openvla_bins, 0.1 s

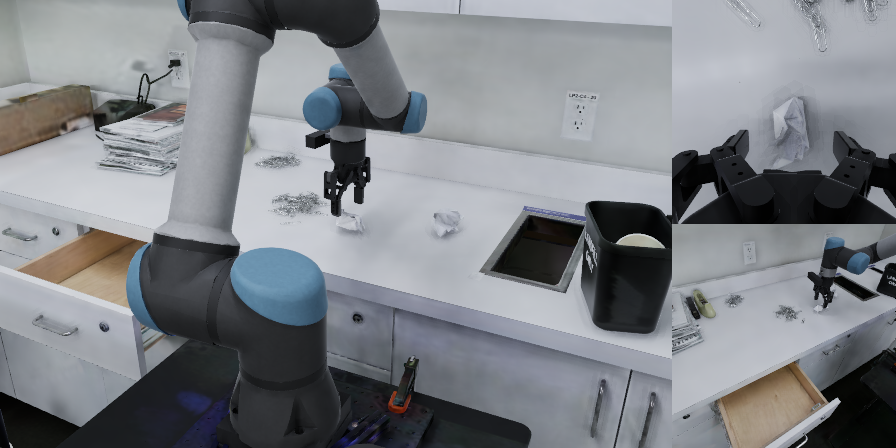R 26 -40 1443, 1 91 42, 59 -34 73, 76. Camera 614, 0 -91 -41

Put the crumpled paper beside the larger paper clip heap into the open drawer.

128 131 130 128 129 129 217
